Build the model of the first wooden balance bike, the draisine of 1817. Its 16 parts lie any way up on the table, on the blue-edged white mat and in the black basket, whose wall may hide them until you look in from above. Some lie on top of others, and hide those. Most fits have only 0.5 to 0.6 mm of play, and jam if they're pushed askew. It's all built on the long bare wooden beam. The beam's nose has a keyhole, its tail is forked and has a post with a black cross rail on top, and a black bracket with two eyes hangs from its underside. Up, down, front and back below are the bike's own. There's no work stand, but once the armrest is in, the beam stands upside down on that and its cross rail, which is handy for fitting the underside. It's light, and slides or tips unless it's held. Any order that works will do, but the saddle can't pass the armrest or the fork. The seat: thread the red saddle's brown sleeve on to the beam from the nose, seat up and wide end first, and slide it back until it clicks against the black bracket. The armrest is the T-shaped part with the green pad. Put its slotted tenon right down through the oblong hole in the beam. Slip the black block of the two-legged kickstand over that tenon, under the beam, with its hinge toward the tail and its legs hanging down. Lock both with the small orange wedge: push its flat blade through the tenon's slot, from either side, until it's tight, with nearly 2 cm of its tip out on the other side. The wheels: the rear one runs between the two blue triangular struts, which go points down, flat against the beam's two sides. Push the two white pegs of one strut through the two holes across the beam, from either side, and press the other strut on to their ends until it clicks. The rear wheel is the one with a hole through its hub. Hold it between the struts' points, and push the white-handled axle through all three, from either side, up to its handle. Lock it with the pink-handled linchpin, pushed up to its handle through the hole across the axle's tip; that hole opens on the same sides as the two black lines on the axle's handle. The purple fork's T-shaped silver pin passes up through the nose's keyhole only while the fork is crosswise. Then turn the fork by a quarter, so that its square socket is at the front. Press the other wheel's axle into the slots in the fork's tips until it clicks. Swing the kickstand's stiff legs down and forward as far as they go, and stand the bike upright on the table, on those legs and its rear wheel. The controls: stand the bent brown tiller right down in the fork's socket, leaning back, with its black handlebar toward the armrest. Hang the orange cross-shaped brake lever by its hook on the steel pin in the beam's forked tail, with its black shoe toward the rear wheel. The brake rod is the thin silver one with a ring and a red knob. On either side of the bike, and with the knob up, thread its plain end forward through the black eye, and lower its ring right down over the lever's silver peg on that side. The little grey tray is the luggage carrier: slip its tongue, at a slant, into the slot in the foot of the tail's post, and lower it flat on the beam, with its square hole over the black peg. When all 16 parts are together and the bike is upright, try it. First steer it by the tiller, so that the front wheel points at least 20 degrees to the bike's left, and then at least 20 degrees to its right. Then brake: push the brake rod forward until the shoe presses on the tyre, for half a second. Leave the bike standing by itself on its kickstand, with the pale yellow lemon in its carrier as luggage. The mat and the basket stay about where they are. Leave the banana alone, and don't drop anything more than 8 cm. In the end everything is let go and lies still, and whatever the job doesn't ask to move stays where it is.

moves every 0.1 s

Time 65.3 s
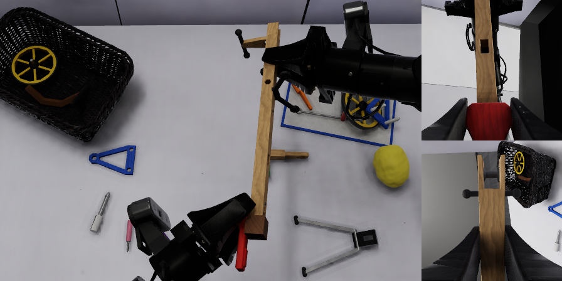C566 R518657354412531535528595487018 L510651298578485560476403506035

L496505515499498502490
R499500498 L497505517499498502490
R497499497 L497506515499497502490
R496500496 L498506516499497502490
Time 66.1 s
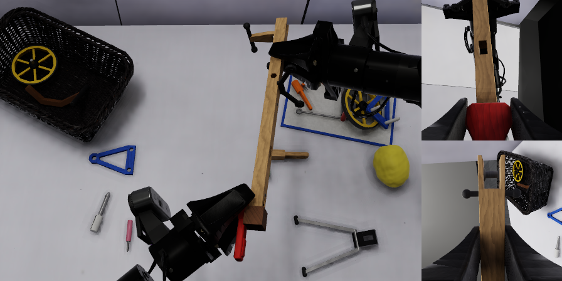C566 R521657356413531539528595485018 L510651301579484559476403506035

R491500490501495500490 L497503512498496502490
R491500490500495500490 L497504512498496502490
R490500490500495500490 L497504512498496502490
R490500490500495500490 L497505512498496502490
R490500490501495500490 L497505512499496502490
R490500490501495500490 L497504512499496502490
R490500490501495500490 L496504512498496502490
R490500490500495500490 L496503512499496502490
R490500490500495500490 L496504512499496502490
R490500490500495500490 L497504512498496502490
R490500490500495500490 L496504512498496502490
R490500490501495500490 L495505511498496502490
R490500490501495500490 L494505509498496502490
R490500490500495500490 L492507509498496502490
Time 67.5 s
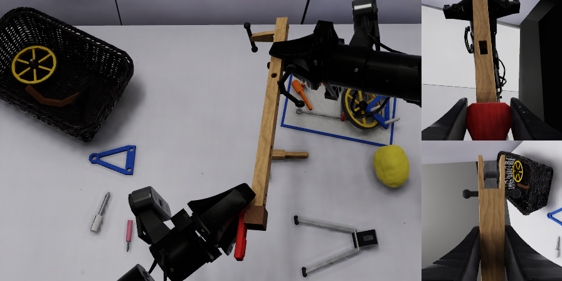C566 R521657356413531539528595486018 L511651301579484559476403506035

R490500490500495500490 L491508508498496503490
R490500490500495500490 L491508508498496502490
R491500490500495500490 L490508508498496502490
R492500490500495500490 L490508509498496502490
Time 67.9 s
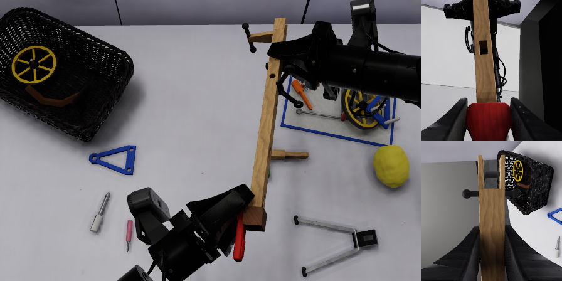C566 R520657356413531539528595486018 L510651301579485559477403506035

R492500491500495500490 L489509509498496502490
R493500491500495500490 L489509509498496502490
R493500491500495500490 L488509510498496502490
R494500491500496500490 L489509510498496502490
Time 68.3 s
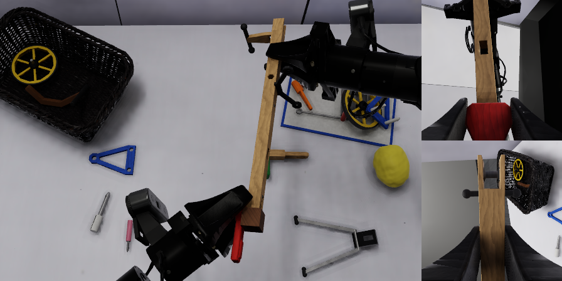C566 R520657355413531539528595486018 L510652300579484559477403506035

R494499492500496500490 L490508510498496502490
R495500492500496500490 L490508510498496502490
R495500492500496500490 L490508510498496502490
R495500492500496500490 L490508510498496502490
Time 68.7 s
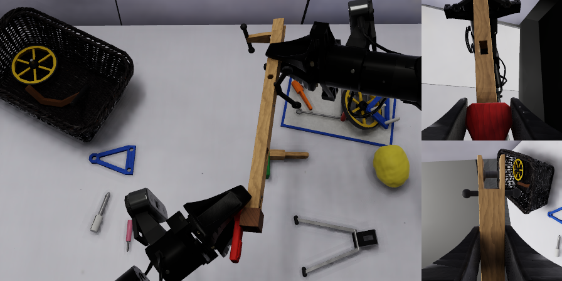C566 R520657355413531539528595486018 L509652300579484559477403506035

R495500492500496500490 L491508510498496502490
R495499492500496500490 L491508510498496502490
R495500492500496500490 L491508510498496502490
R495500492500496500490 L491508510498496502490
R495500492500496500490 L491508510498496502490
R495499492500496500490 L491508510498496502490
R495500492500496500490 L491508510498496502490
R494500492500496500490 L491508510498496502490
R495500492500496500490 L492508510497496501490
R495500492500496500490 L492508509497496500490
R494499492500496500490 L493508508496496500490
R495500492500496500490 L493508508496496499490
R495500492500496500490 L494509507495497498490
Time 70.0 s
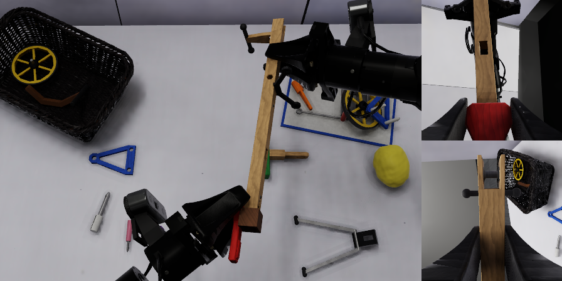C566 R520658355413531538528595486018 L509652300579484559476403506035

R495500492500496500490 L495509507495497497490
R495499492500496500490 L495509507495497497490
R495499492500496500490 L496508507495497497490
R495499492500496501490 L496507507495497497490
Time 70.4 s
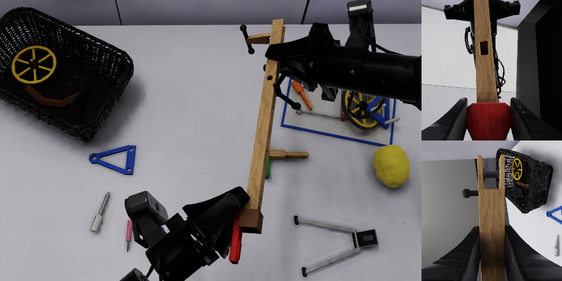C566 R520658355413532538529595486018 L509652300578483560474404506035

R495499493500496501490 L495507507495497498490
R495498493500497501490 L495507507495498498490
R496498494 L495506507495498499490
R497498495 L495506507495498499490
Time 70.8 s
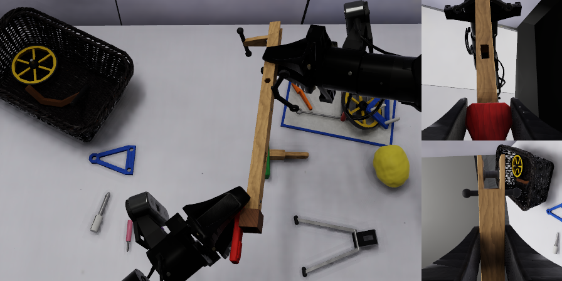C566 R519658354412532536529595486018 L509653300578483560473404507035

R498498496 L495506507496498499490
R499498497 L495506507496498499490
R499498497 L495506507496498499490
R499498497 L495506507496498499490
R499498497 L495506507496498499490
R499498497 L495506507496498499490
R499498497 L495505507496498499490
R499497497 L495505507496498499490
R499498497 L495505507496498499490
R500498497 L495505506496498499490
R500498497 L496503507497498500490
R499497497 L498500507499498501490
R500497497 L498501512
R500497497 L498501516
R499497497 L498501519
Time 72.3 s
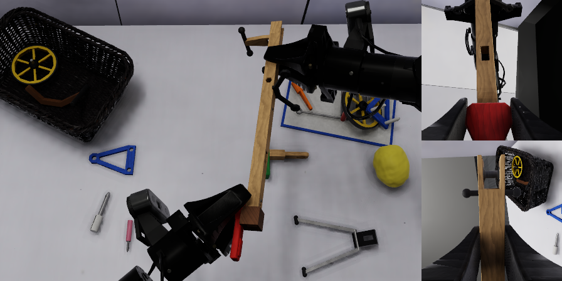C566 R519658355413532537529595486018 L510653301579483559474404507035

R497498496 L498502520
R495498494500497501490 L498502520499497501490
R493498492500496501490 L497502521498496501490
R491498490500495501490 L496502522498496501490
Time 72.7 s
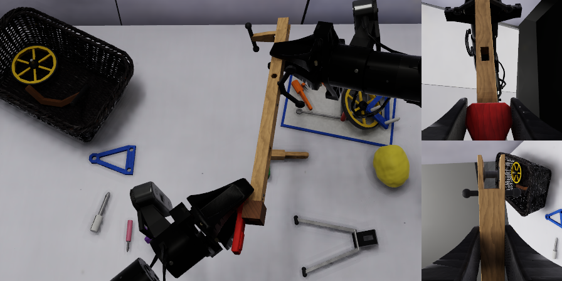C566 R522658356414532540528595486018 L511653303579483558474404507035

R489498489500495501490 L496502523498496501490
R488498488499494501490 L496502521498495500490
R486498486499493501490 L495502518498495500490
R485498484499492501490 L495502517498495500490
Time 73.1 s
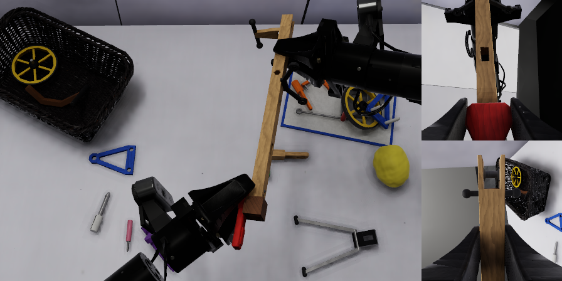C566 R523658357415531542528595486018 L511653305580483558474404507035

R485499484499492501490 L494502517498495500490
R484499484499492501490 L494502517498495500490
R484499484499492501490 L494501516498495500490
R484499484499492501490 L494501516498495500490
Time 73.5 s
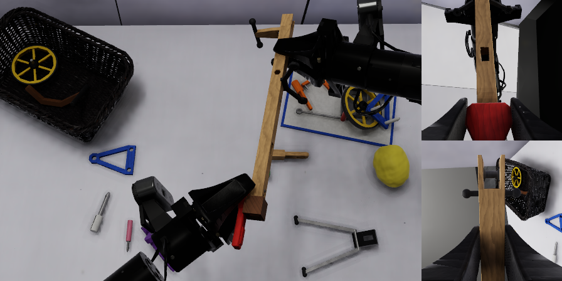C566 R523658357415531542528595487018 L511653305580482558474404507035

R485499484498492501490 L494502516497495500490
R484499484498492501490 L494502516497495500490
R484499484498492501490 L494502516497495500490
R484500483498492501490 L494502516497495500490
R484500483498492501490 L494502516497495500490
R484500484498492501490 L495502516497495500490
R484500484498492501490 L496502509498496500490
R484500483498492501490 L497501503498496500490
R485500484498492501490 L497500499498496501490
R485500485498493501490 L497500497498497501490
R487500487498494501490 L497500498
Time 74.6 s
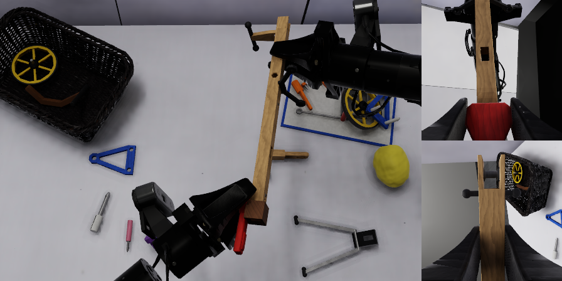C566 R521657356414531539528595487018 L511652303579483559474404506035

R489500489499495501490 L497500498
R490500490499495501490 L498500497
R491500491499496500490 L497500495498497500490
R493500492499496500490 L497499494498497500490
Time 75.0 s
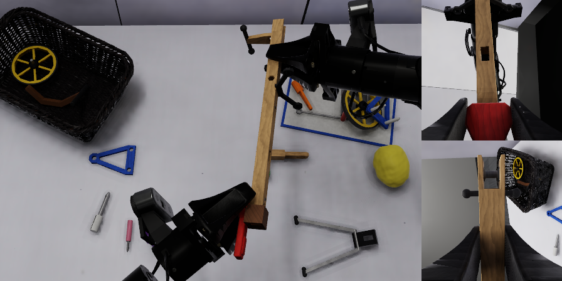C566 R519657354412531537529595487018 L511652301577483561474404507035

R494500494 L497499495498497500490
R496500496 L498500497498498500514
R498499498 L498500499499499500508
L498500501499499500506
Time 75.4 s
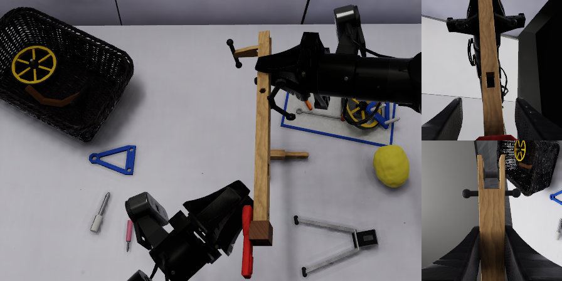C566 R515657348409531527529595487018 L509653303574485566475403506044

R508500513502506500490 L502497495
R514502524503511499490 L506496490500505499500
R514503523503510499490 L507496489500505498500
R511502519503509499490 L506495490500505498500
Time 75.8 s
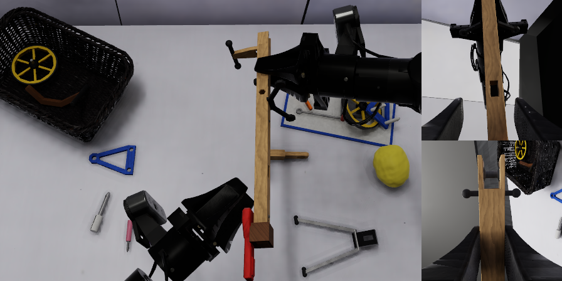C566 R516657350410531530529595487018 L509654303574486566475403507043

R507502513502506500490 L504495492500504498500
R503502507501503500490 L502495495
R501501503 L501496497
L500498499
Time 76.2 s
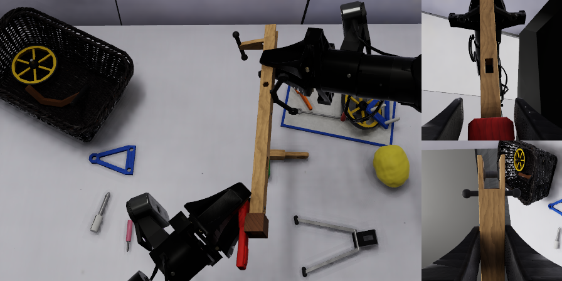C566 R517657352411531534529595488018 L510653301576485564474404508043

hold
hold
hold
L501498494499500499500
L503497488
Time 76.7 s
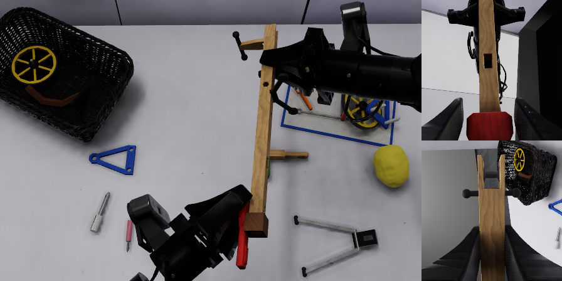C566 R517657352411531534529595487018 L510652300576485563474404509043

L504497484498500498500
L502496486497499498500
L500495491498498498500
L499494494499498498500
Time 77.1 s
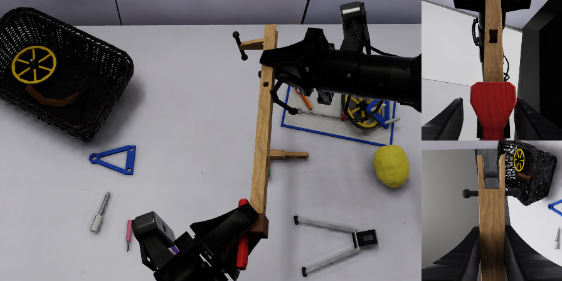C566 R517657352411531534529595488018 L512652294577487562474404512043

L499494495500498498500
L500494495
L500493495500498498500
L502493498500498498500
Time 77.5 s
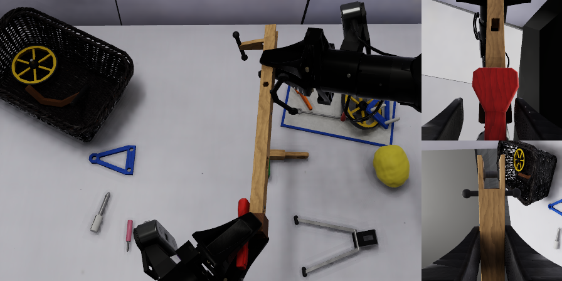C566 R517657352411531534529595487018 L513652291578487562473405514043

L504494501
L503495503
L502497503
L501499503
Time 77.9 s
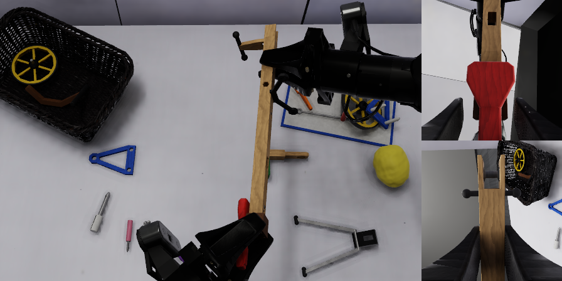C566 R517657352411531534529595487018 L514650291577486562472405514043

L500499503
L500499503
L500499503
L500500502
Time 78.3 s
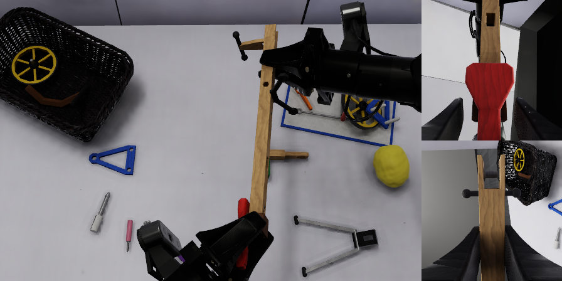C566 R517657352411531534529595487018 L514650292577486563472405513043

hold
hold
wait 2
L499500503500499500500
L498500505
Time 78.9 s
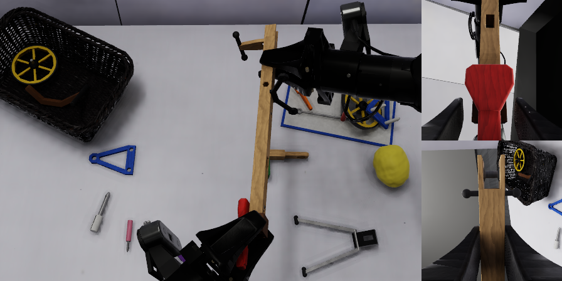C566 R517657352411531534529595487018 L514650292576485563471405513043

L498500505500498500460
L499500503500499500460
L499500502500499500471
L498501502500499500476
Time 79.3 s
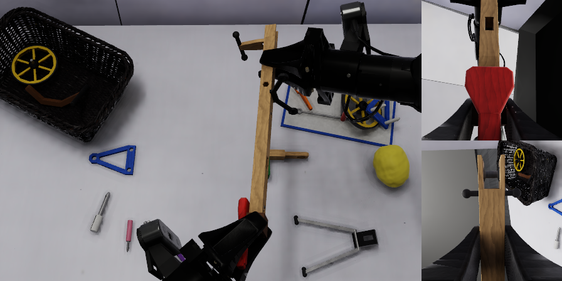C566 R517657352411531534529595487018 L513650292576485564471405512025

L499500502500499500476
L499500502500499500476
L499501502
L499500502
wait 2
L498501502
L497501504
L497502506
L499502507
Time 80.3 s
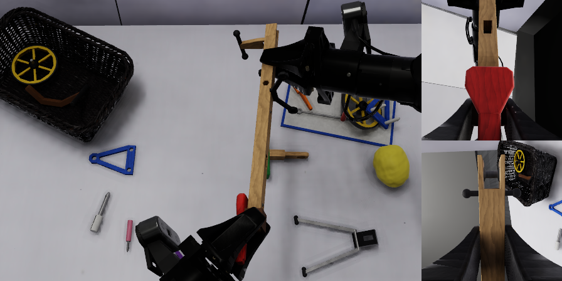C566 R518657353412531535528595486018 L513650294575484564470405511025

L500503507
R499500498 L500504508
R498500497 L500504509
R497500496 L500504510
